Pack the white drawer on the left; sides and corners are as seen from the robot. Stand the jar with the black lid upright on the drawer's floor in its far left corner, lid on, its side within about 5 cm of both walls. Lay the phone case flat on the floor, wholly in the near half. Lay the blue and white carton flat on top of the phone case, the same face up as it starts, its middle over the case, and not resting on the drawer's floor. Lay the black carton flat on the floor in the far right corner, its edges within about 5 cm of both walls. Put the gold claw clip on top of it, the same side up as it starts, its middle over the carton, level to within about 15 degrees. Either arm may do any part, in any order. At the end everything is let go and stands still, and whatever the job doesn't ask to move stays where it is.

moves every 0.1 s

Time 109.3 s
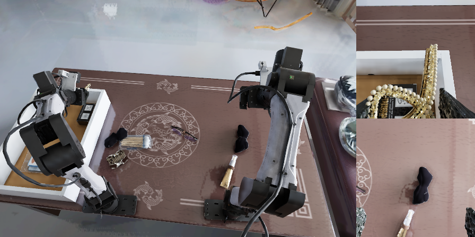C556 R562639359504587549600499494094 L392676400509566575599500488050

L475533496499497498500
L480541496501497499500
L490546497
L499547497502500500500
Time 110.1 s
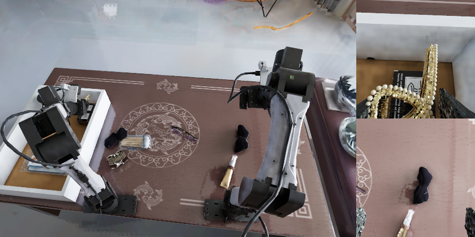C556 R562639359504587549600499494094 L386694400506567574600499492050

L500523497
L500522496
L500519496
L500519496
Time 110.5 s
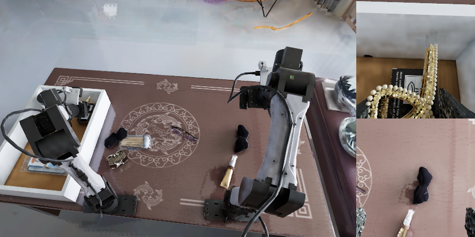C556 R562639359504587549600499494094 L386697400506566575600500492050

L501520495
L501521494
L501520494
L501517494
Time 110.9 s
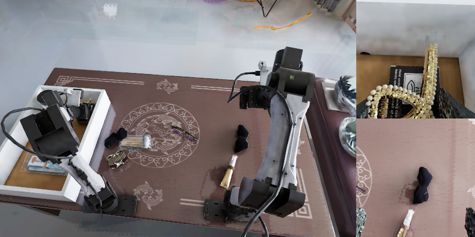C556 R562639359504587549600499494094 L386700400506566575600500492050

L501513494
L501511494
L501511494
L501510494
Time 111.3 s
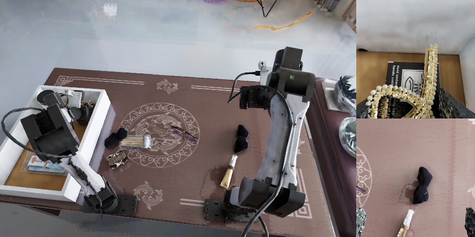C556 R562639359504587549600499494094 L387702399506566575600500492050

L500506496
L500502499
L500500500
hold
